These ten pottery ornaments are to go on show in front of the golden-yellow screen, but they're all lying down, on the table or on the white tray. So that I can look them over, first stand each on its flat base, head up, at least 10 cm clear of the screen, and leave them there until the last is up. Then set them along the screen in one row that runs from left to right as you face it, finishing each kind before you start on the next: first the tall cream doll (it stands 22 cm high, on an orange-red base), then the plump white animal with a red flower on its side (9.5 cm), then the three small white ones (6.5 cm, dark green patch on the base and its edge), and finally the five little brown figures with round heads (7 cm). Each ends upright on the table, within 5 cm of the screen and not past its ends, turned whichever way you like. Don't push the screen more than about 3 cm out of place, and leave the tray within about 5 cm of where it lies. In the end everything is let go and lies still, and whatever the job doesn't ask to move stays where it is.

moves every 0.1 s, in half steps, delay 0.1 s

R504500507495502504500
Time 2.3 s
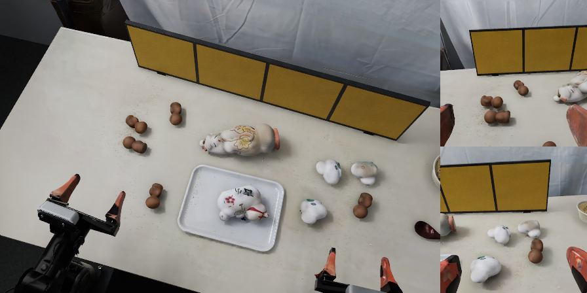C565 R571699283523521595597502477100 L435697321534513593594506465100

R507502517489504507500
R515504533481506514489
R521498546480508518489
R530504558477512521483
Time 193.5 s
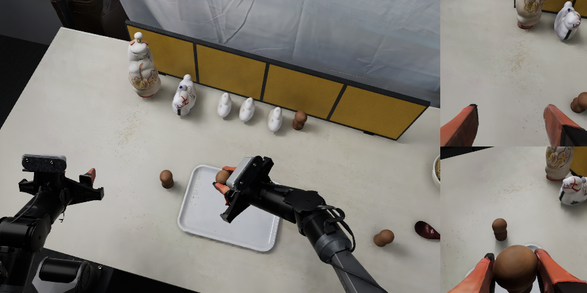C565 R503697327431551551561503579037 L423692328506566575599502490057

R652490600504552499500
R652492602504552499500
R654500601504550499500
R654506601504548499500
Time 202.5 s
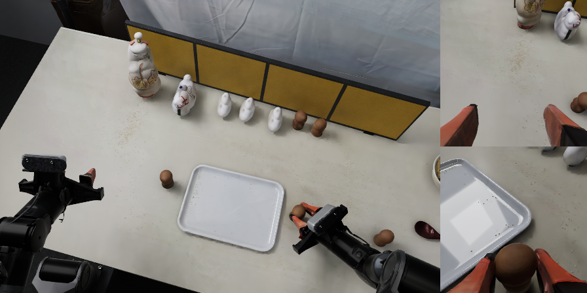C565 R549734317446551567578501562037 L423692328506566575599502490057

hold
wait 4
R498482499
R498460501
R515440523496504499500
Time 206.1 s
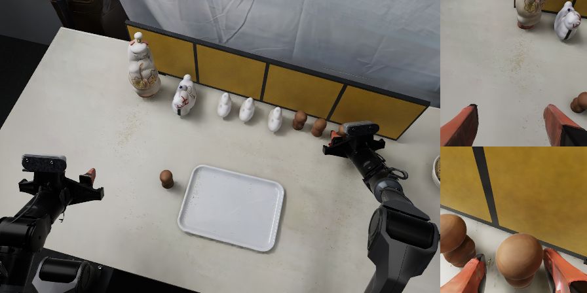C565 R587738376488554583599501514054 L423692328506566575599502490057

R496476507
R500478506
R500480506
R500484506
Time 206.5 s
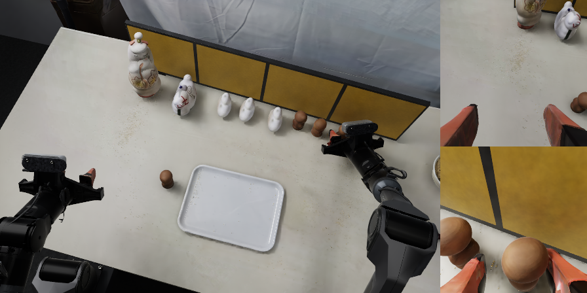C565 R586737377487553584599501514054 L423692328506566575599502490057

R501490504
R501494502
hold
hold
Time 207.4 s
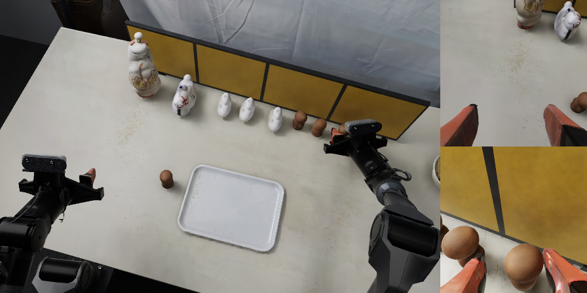C565 R586732375487551585599501514054 L423692328506566575599502490057

R415410455500472500500
R378420479500464500500
R348452490498458501500
R326474492498454501500
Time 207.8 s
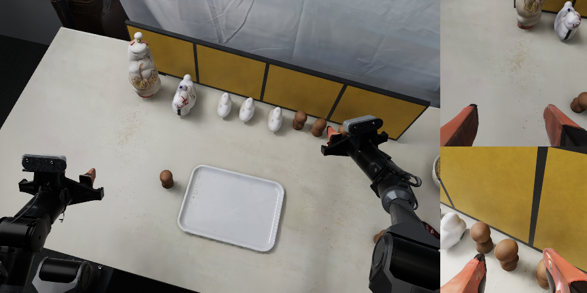C565 R574714368475549584596501528054 L423692328506566575599502490057

R324488486500452500500
R329494480502452499500
R330498470502452501500
R332500463502452501500
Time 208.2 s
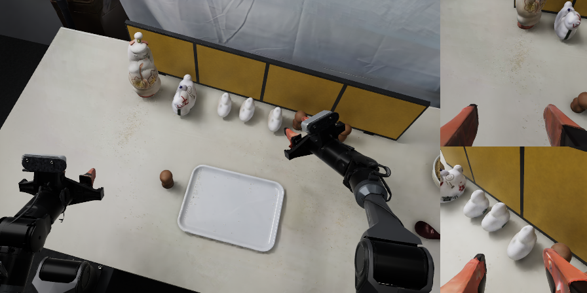C565 R544710366453548574585502553054 L423692328506566575599502490057

R335504452504452501500
R337508443504452501500
R340516432504450499500
R345524424502452501500
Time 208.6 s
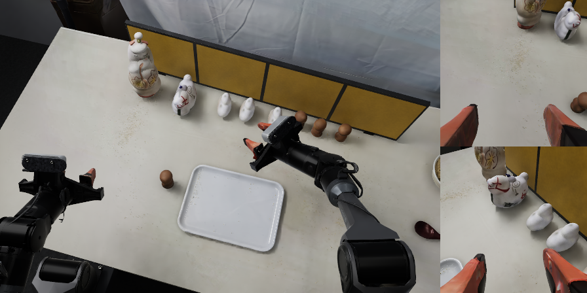C565 R517709358434545560568502573054 L423692328506566575599502490057

R351540416501452502500
R357554410499454502500
R381576412499460502500
R401588417499464502500
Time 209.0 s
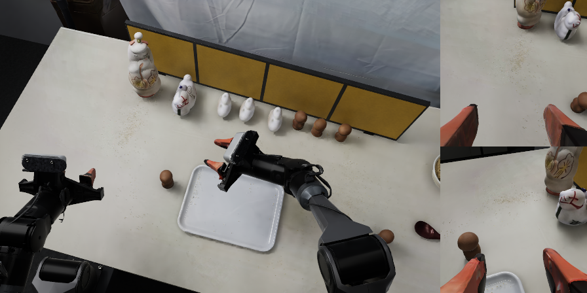C565 R492711345419541541545501589054 L423692328506566575599502490057

R431584436498474501500
R451574451498482501500
R476550471498490499500
R491534484
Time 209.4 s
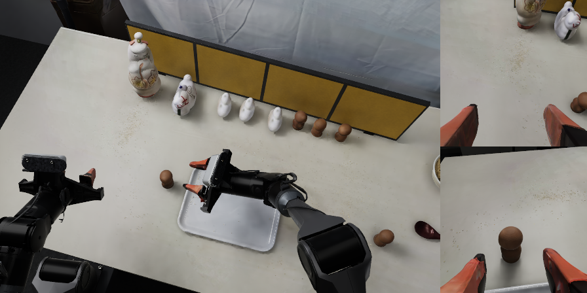C565 R480721336413540529532501595054 L423692328506566575599502490057

R500524492
R502522493
R502522493
R502522493
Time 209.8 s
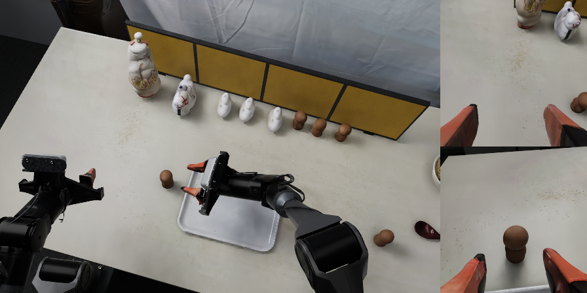C565 R479722335412539527530501595054 L423692328506566575599502490057

R502518493
R501512496
R499506498
hold
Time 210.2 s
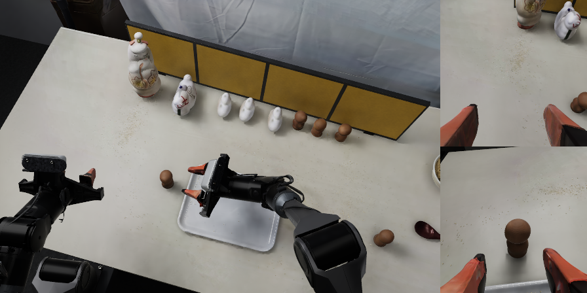C565 R479724334413541527530502595054 L423692328506566575599502490057

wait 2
R477516508500502500500
R453532517500504500500
R436538524
R433534529502506499500
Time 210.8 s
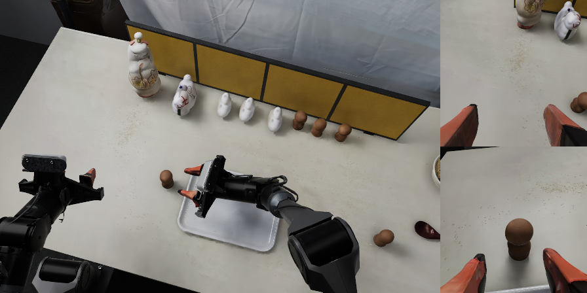C565 R477727334413541527530503595054 L423692328506566575599502490057

R444524530504506499500
R450518530
R464512526
R471508522
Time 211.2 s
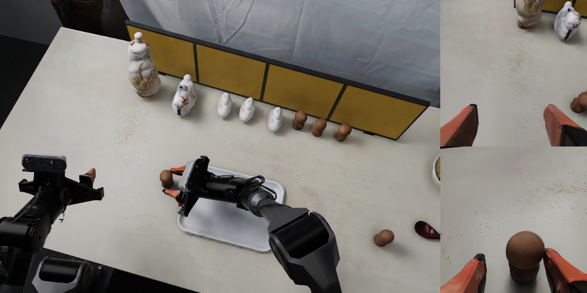C565 R465734337413541528532502595054 L423692328506566575599502490057

R481502515
R491498513
R497496511500502500495
R499494511500502500495
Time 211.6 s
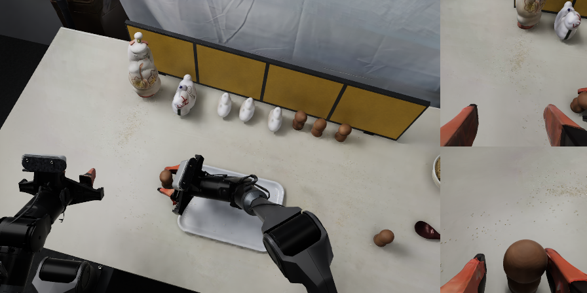C565 R462735338413541528532501595054 L423692328506566575599502490057

R500496508500502500490
R500496508502502499490
R502496506502502499490
R502498506500502500490
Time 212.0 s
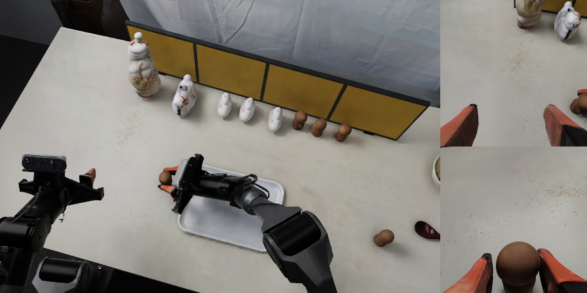C565 R462735339413541529532502595041 L423692328506566575599502490057

R501498504500500500490
R501496502500500500490
R501498502500500500495
R500498500500500500495
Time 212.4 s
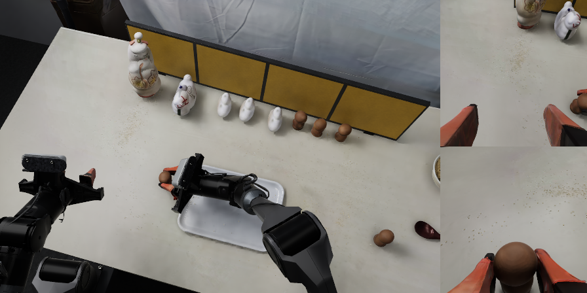C565 R462735339414541529533502594037 L423692328506566575599502490057

R500498500502500499495
R500498500500500500505
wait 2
R511466501
R522432504502502499500
R575428509502508499500
